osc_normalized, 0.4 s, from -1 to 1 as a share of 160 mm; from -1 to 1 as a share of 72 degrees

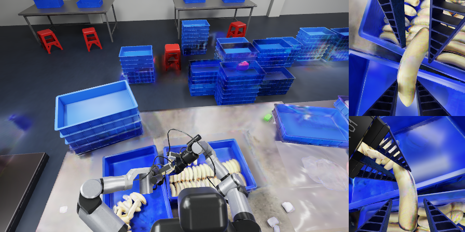R 443 77 174, -13 74 -65, 97 -3 -23, 54. L 433 131 169, 52 -27 -81, -82 -42 -39, 29. Camera -111 71 1253, 70 -4 -71, -7 -100 -1

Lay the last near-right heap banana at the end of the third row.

[-0.005, 0.028, -0.023, 0.000, 0.000, 0.000, 0.73, 0.000, -0.002, 0.002, 0.000, 0.000, 0.000, 0.73]
